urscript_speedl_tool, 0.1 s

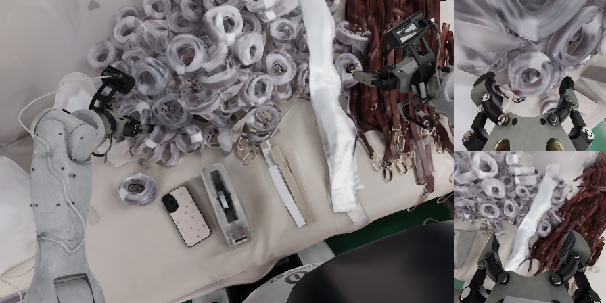R 315 704 355, -46 60 66, 82 1 57, 120. L -242 873 279, 27 86 43, 89 -5 -46, 115. Camera 1002, 0 98 21, 100 0 0

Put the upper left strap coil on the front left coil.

speedl(in_tool([0.000, 0.000, 0.000, 0.00, 0.00, 0.00]), a=5) # right
rq_move(0) # right
speedl(in_tool([0.004, -0.007, 0.039, 0.00, 0.03, 0.00]), a=5) # left
rq_move(23) # left
